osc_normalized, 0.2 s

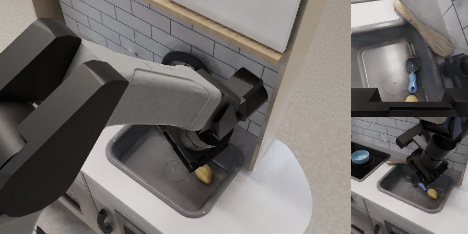R 413 -31 72, 25 43 -87, 95 -26 14, 32. Camera 101 -221 677, 48 37 -80, 62 -79 0

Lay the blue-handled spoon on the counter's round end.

[-0.003, -0.006, -0.001, 0.001, 0.008, 0.002, 0.14]
